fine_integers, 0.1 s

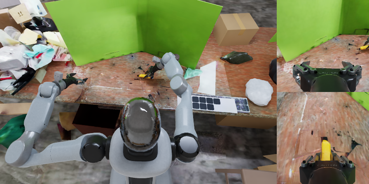R 700 -26 749, 7 58 -81, 99 -11 1, 32. L 540 436 956, 76 -33 -56, -40 -92 -1, 101. Camera -161 -5 1913, 51 2 -86, 2 -100 -1
69988,-2596,74916,-19722,-17756,-6498,3230,53997,43551,95567,25620,-5438,13683,10100

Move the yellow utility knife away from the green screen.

69458,-1931,76922,-19551,-17790,-6392,0,53997,43551,95566,25620,-5438,13682,10100
